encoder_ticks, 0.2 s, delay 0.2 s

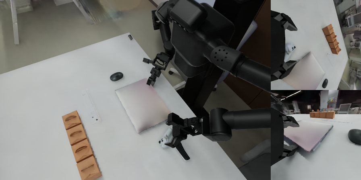R joints 32 -53 57 -130 -101 -40 -7, 170 -106 45, 71 42 -57, -50 -28 -82, 69. L joints -48 106 -78 -138 73 19 3, 323 303 180, 53 -38 -76, -58 -82 0, 105. Camera 634 575 1100, -27 -53 -81, -89 45 0
2411,1446,2694,567,904,1592,1964,69,1505,3258,1158,480,2883,2260,2081,105

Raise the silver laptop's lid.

2407,1443,2691,560,905,1592,1953,70,1505,3258,1158,480,2883,2260,2081,107
